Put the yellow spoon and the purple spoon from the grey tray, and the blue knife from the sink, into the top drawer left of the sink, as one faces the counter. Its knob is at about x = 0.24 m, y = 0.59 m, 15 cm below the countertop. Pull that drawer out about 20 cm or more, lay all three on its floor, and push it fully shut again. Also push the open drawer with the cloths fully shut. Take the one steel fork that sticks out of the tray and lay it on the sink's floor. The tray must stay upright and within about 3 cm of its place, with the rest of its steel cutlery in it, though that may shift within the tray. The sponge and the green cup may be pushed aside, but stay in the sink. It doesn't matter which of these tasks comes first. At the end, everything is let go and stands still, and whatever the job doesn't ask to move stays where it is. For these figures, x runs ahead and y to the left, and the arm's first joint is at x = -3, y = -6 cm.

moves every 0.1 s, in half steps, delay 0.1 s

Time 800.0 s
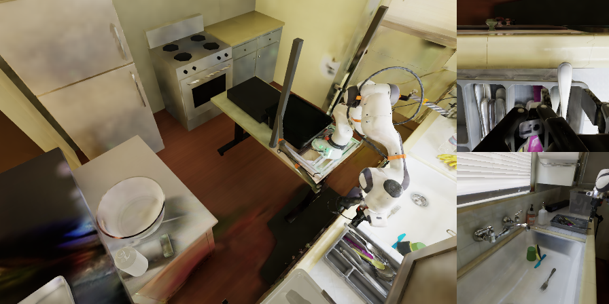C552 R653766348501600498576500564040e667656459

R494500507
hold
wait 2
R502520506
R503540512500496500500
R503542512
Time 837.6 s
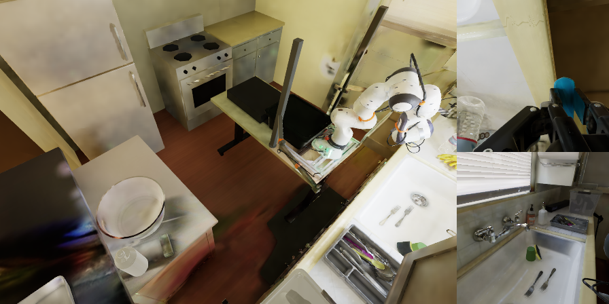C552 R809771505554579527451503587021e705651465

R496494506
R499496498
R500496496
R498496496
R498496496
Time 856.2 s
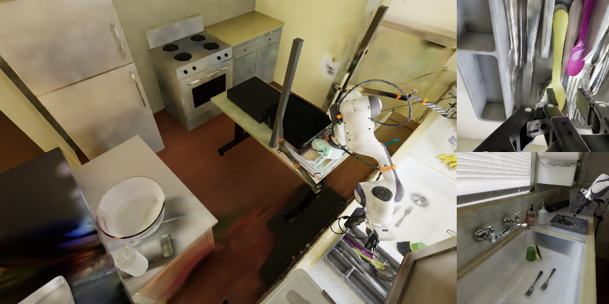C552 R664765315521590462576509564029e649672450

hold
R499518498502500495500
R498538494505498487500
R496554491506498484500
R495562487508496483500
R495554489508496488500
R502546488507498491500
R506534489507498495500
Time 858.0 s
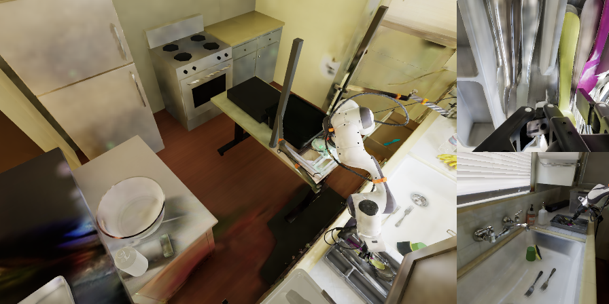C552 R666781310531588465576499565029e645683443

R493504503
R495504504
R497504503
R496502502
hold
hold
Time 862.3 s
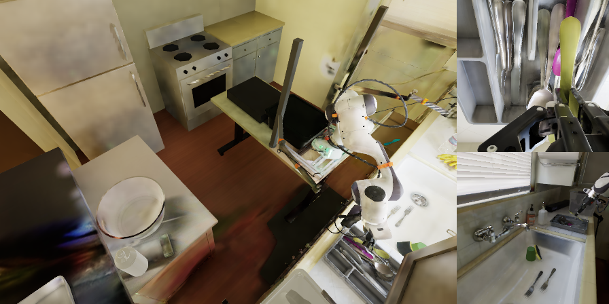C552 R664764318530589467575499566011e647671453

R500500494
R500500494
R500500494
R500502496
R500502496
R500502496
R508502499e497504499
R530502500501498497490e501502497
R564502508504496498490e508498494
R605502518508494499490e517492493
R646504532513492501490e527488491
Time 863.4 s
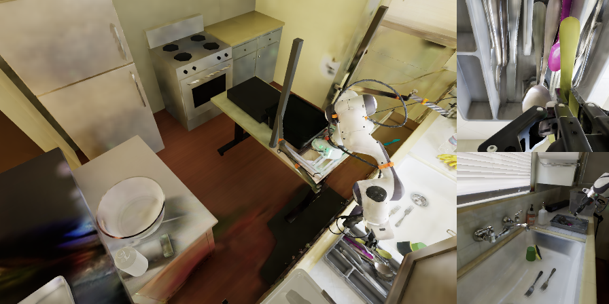C552 R669763318532589467574498567011e647671452

R676506547518490506490e537482489
R698506568520490511490e543478488
R710508591521488515490e551472492
R716510615524488520490e557466496
R715512639522488526490e565462499
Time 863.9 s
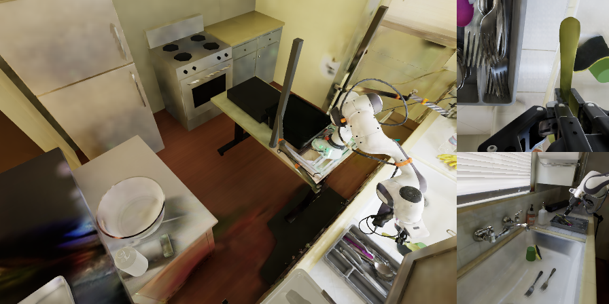C552 R707763327536591478567491574011e653670449

R709514659520490531490e569458503
R698516677516490537490e574454510
R681520693509490542490e577452513
R662522703503490544490e579452519
R638524709495490545490e577452524
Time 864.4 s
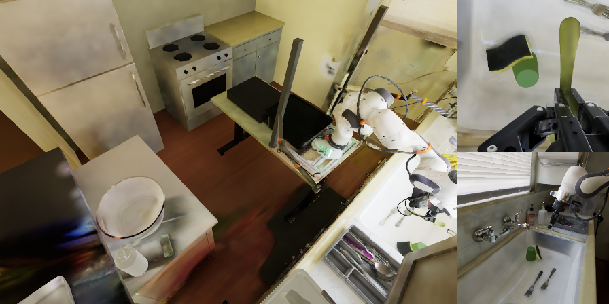C552 R757765362525597493558491581011e664665448

R615528710488492544490e577454528
R591530705479492543490e575454533
R569530699473492540490e574456536
R549530688467494536490e571458539
R532528673461494532490e567462541
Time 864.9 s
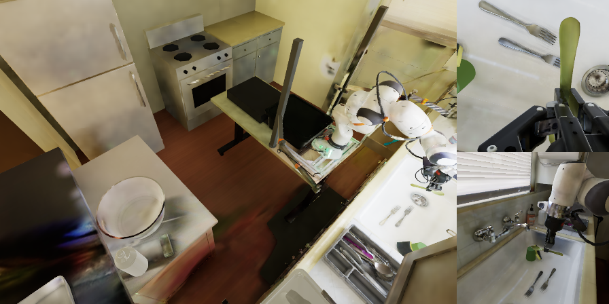C552 R782769405507599488549507587011e676659451

R517528658459494526490e564464543
R507526640457492521490e559468542
R498522623456492514490e553470543
R492520603456494508490e548474543
R489516587457494505490e543476540
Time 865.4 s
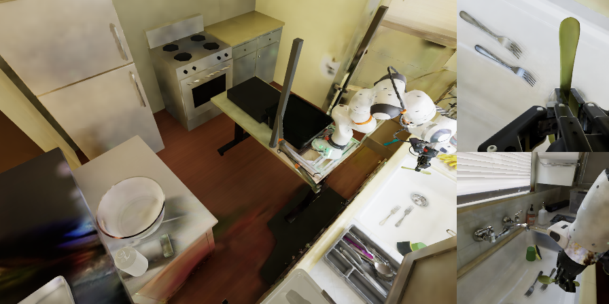C552 R787774436499596470540527587011e685654456

R487512571460494502490e537480536
R488508555462494499490e532484534
R490502537468496496490e525486528
R491500521472498496490e519488525
R495496504477500497490e514492518
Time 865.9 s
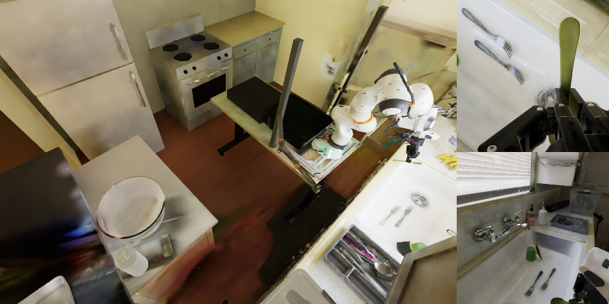C552 R786778453502589455534541584011e690651461

R499494492481502497490e510494513
R500492485483504496490
R500490480486504497490
R500490480486504497490
R500490480488504497490
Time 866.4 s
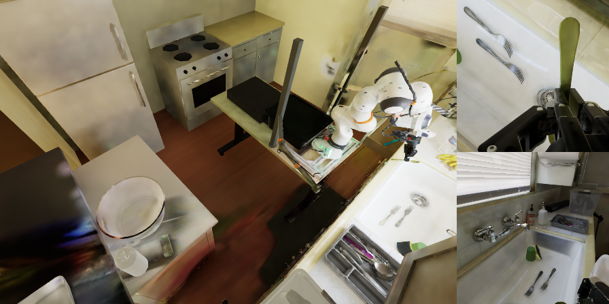C552 R785778455503588452533544583011e691651462

R500490480488504497490
R501492487490502498490
R501494491494502500490
R500498496
hold
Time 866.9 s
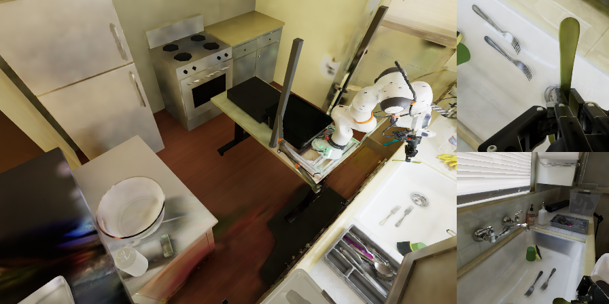C552 R785777453503585448535548580011e692651462

hold
hold
hold
hold
hold
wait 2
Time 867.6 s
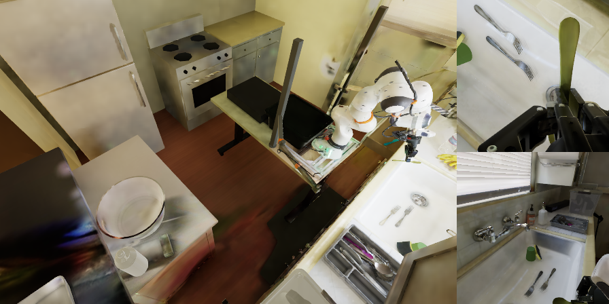C552 R785777453503585447535549580011e692651463

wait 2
R504500516506496498490
R510500528513494495490
R519498551520490491490
R527498569529488488490
R528500582533484486490
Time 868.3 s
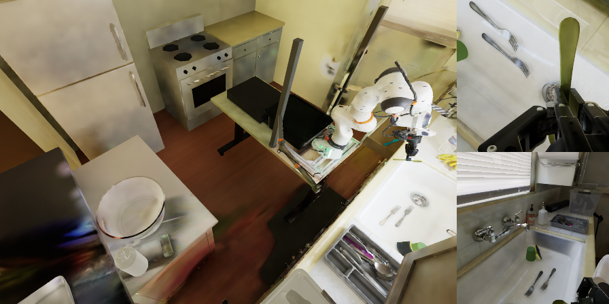C552 R788776456507587451535544583011e691651461

R527500589537482484490
R524504592538480486490
R522506593538480486490
R520508594538480486490
R520508594538480486490
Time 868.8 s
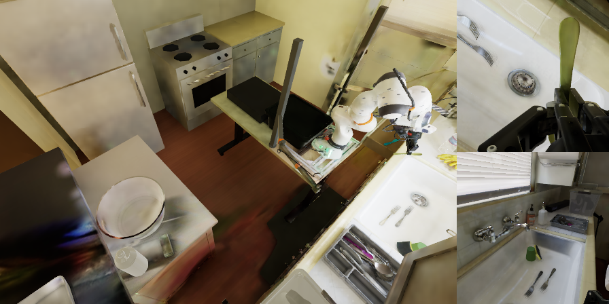C552 R794776468518592465531529591011e689654456

R522510593536480487490
R522508593535478485490
R523510590535478485490
R523510590532478484490
R522510588531478485490
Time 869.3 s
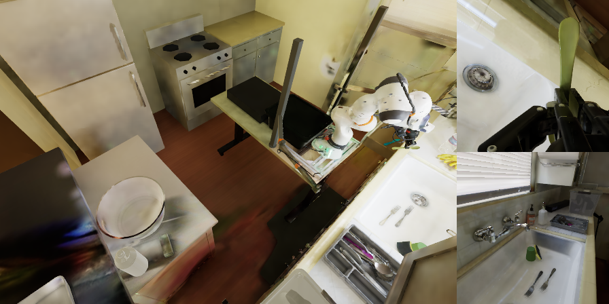C552 R799777482527595484523509597011e690657451

R522510588530478483490
R523510590530478483490
R524512588530478483490
R524512588529480486490
R528512586529482486490
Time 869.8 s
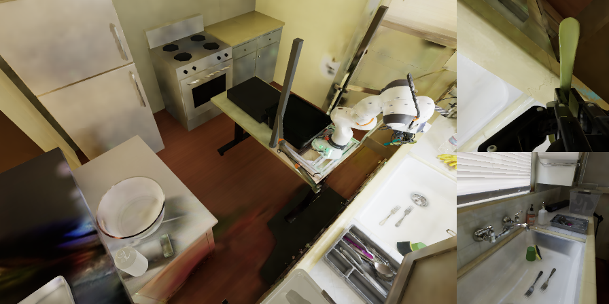C552 R803781496536593503511493599011e697659448

R531512584527484486490
R531512584527484486490
R531514584528484488490e563548460
R530516585528484488490e563560454
R528518586528484490490
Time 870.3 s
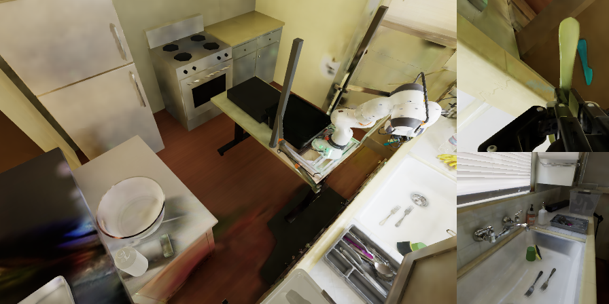C552 R808785508540590517500481598011e708663445

R526520587529486492490
R524524588531486496490
R525524589531486496490
R525528589531486496490
R525528589530486498490
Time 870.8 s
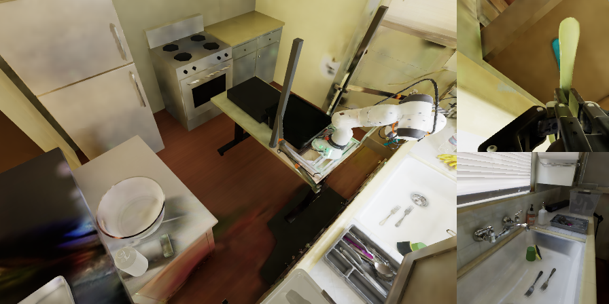C552 R812791520540587529491472596011e720674440

R524530588528486499490
R526532587523486499490
R527534584521486498490
R525536580517488499490
R528540577514490503490
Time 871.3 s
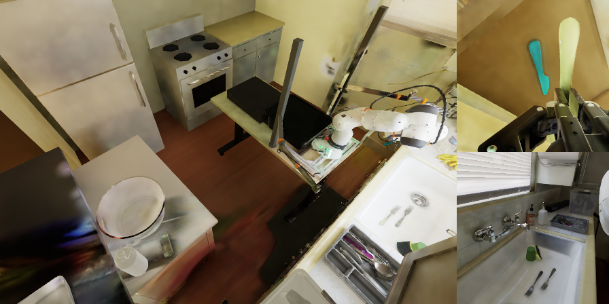C552 R817799532536585539486464592011e732686437

R529544573510490504490
R529548568504492505490
R530552566500494506490
R530554561495496509490
R530556557490498513490
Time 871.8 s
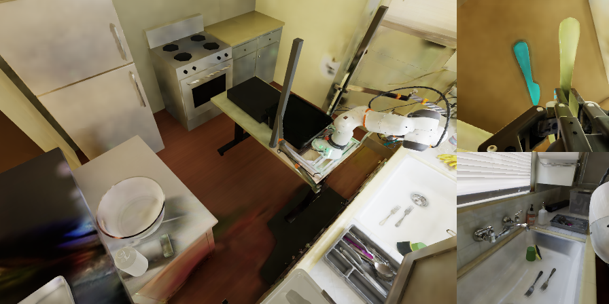C552 R822808541532586540484464592011e744696441

R531558552485502515490
R531560548479502517490e564542558
R530564540475504517490e563538567
R527566534473504518490
R518552527482502514490
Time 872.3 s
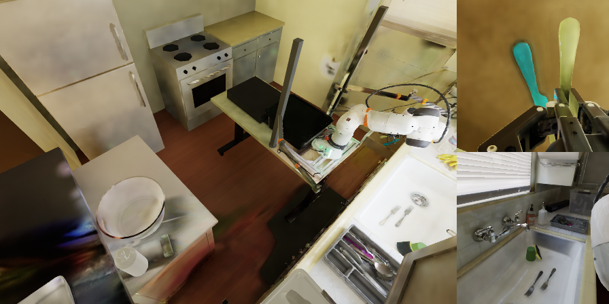C552 R828818547525594524490478597011e755701451

R512548523488500512490
R504546516491500510490
R500548511492500512490
R498544512496500510490
R495538515498498510490
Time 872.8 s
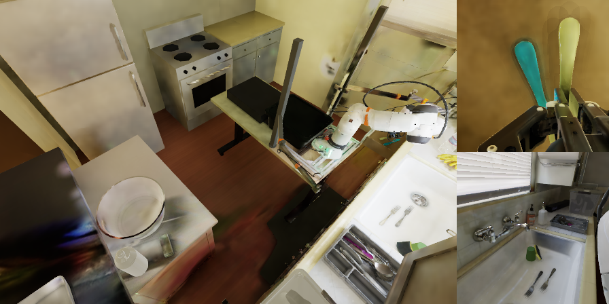C552 R831826549521597511493490599011e761704460

R494534516499498509490
R491532515501498508490
R491530515501498508490
R488530514501498508490
R488526514501498508490
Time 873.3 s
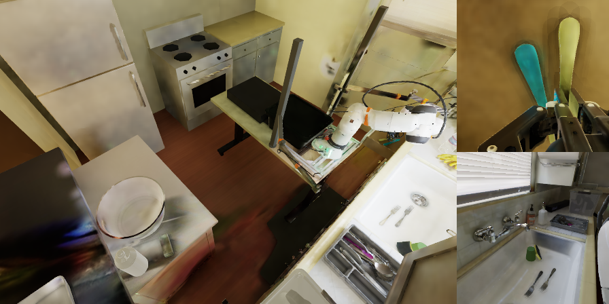C552 R832830549519598508494493600011e763707463

R489522515503496507490
R489516515502496506490
R488512514504496505490
R488512514504498505490
R488510512504498505490
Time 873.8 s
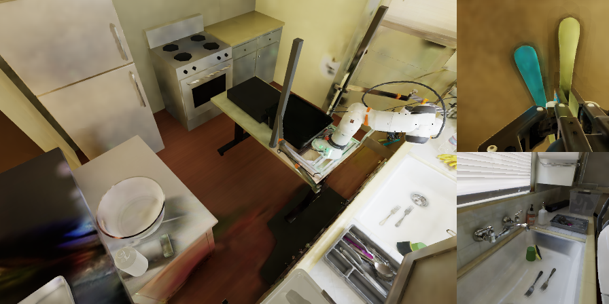C552 R832832550518598507494494600011e764708464

R489510511504498505490
R493506509
R496504506
R498502505
R498502505
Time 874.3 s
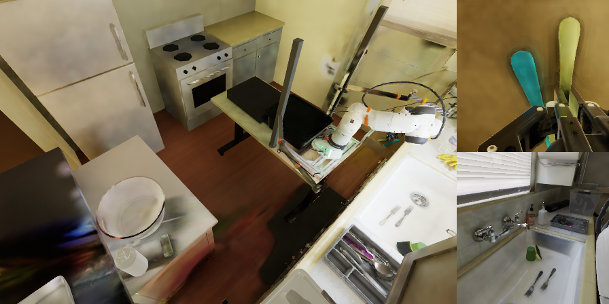C552 R831833550516598508493493599011e764709464

R498502505
R498502505
R498500505
hold
R503496501
R504496498
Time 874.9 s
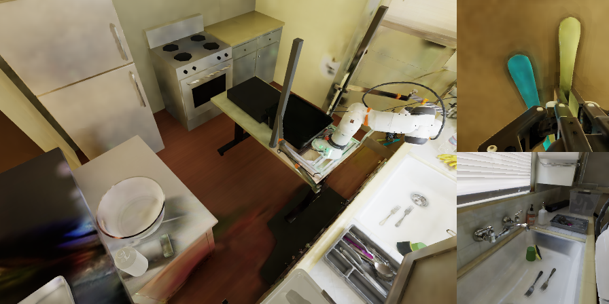C552 R831834551515598509493492599011e764710464

R504496498
R504496498
R504496498
R502496499
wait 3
R501498497500500500514
R501498497500500500514
R501498497500500500514
R499498498500500500505
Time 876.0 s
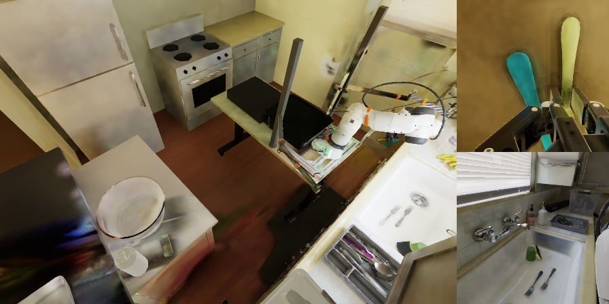C552 R831833551515598509493492599022e764710464

hold
hold
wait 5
R497498499500494500500
R497498499500486500500
R496500502500476500500
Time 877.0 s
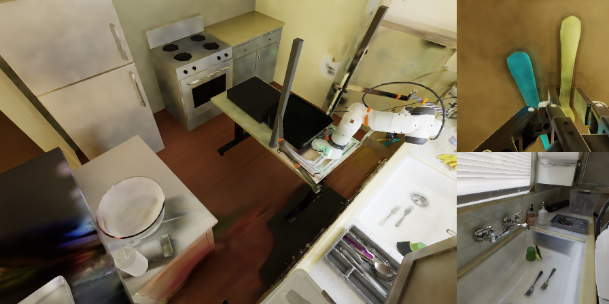C552 R831833551515598509491492599025e764710464

R496500502500470500500
R495502504500470500500
R495502504501472502500
R493504505501482502500
R494504507501490502500
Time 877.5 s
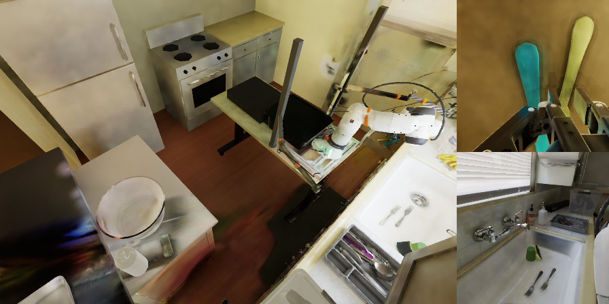C552 R831833551514598511475493597025e764710463

R496506506
R494506507
R494506507
R494506507
R496506506
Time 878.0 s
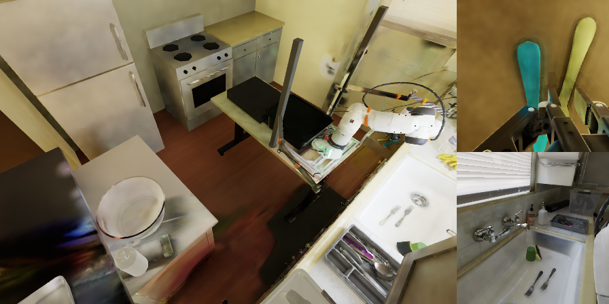C552 R831833551514598511472493596025e764710463

R495504504
R499504503
hold
hold
R503500497
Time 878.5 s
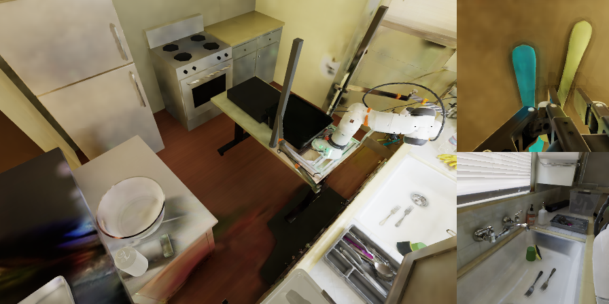C552 R830833552513598512472492596025e764711463

R503500497
hold
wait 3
R499470498509500496500
R497438497516500491500
R475410482529504486500
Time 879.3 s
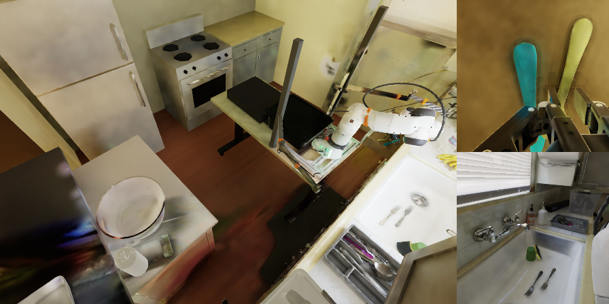C552 R831832552514598513472491596025e763710461

R450394465537506480500
R424394439538510477500
R404398421536514478500
R394398414531518480500
R394396413526520485500
